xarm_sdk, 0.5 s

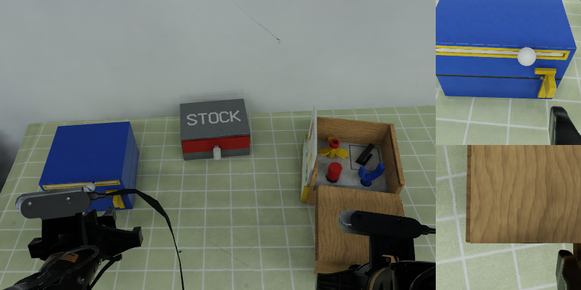R 217 -144 62, 40 -9 -91, -20 -98 1, 14. L 315 231 106, 85 3 -53, 6 -100 4, 22. Camera 24 42 581, 67 2 -74, -1 -100 -4
right.set_servo_cartesian([217.3, -143.8, 62.3, 179.4, -24.2, -11.2])
right.set_gripper_position(117)
left.set_servo_cartesian([314.6, 230.9, 106.4, 175.3, -58.2, 7.7])
left.set_gripper_position(182)

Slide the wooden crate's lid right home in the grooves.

right.set_servo_cartesian([219.6, -143.5, 70.1, 180.3, -25.6, -11.6])
right.set_gripper_position(0)
left.set_servo_cartesian([314.7, 230.9, 106.4, 175.4, -58.2, 7.6])
left.set_gripper_position(186)
